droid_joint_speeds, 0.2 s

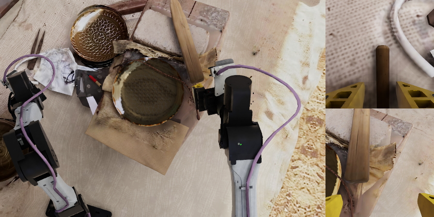R joints 19 97 122 -67 -7 -6, 394 -71 387, 67 36 -65, 48 -88 1, 79. L joints 40 109 58 -6 -9 -13, 314 528 16, 31 46 -83, 83 -56 0, 34. Camera -20 -50 1468, 28 8 -96, 28 -96 0

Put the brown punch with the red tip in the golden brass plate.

[-0.06, -0.04, -0.01, -0.04, -0.06, -0.02, 0.15, 0.00, 0.02, 0.00, 0.02, 0.00, 0.00, 0.65]
